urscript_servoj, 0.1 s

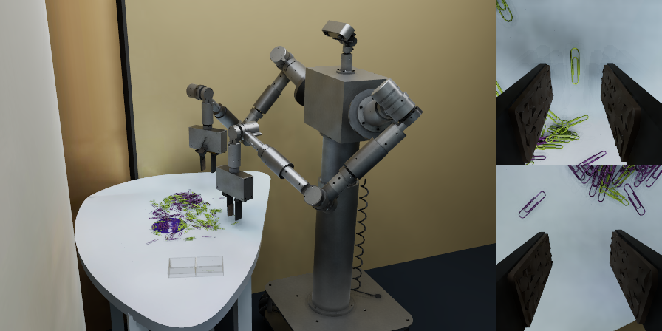R joints 134 -99 -84 -97 19 132 -13, 408 -232 108, 1 0 -100, 64 -77 1, 39. L joints 37 109 -55 -82 -34 110 88, 401 66 38, 1 0 -100, -36 93 0, 32. Camera 938 1675 839, -32 -88 -34, -94 34 0
servoj([2.3338, -1.7207, -1.4726, -1.6895, 0.3239, 2.3089, -0.2189]) # right
rq_move(126) # right
servoj([0.6464, 1.9030, -0.9538, -1.4232, -0.6000, 1.9113, 1.5361]) # left
rq_move(150) # left

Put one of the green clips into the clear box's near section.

rq_move(125) # right
servoj([0.6563, 1.9030, -0.9455, -1.4142, -0.5941, 1.8946, 1.5409]) # left
rq_move(149) # left
